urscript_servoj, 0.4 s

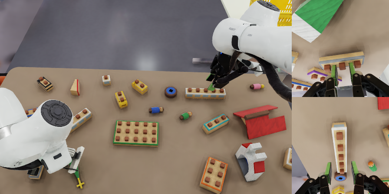R joints 12 24 -4 -100 21 125 87, 648 -257 80, -1 27 -96, -100 0 1, 45. L joints -26 -18 -3 -159 31 125 42, 319 339 40, 4 47 -88, -100 2 -3, 28. Camera 12 -32 778, 62 3 -78, 4 -100 0
servoj([0.2016, 0.4118, -0.0723, -1.7478, 0.3669, 2.1740, 1.5222]) # right
rq_move(123) # right
servoj([-0.4466, -0.3157, -0.0489, -2.7774, 0.5390, 2.1880, 0.7285]) # left
rq_move(175) # left

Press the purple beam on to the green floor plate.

rq_move(122) # right
servoj([-0.4425, -0.2982, -0.0488, -2.7791, 0.5470, 2.2066, 0.7208]) # left
rq_move(105) # left
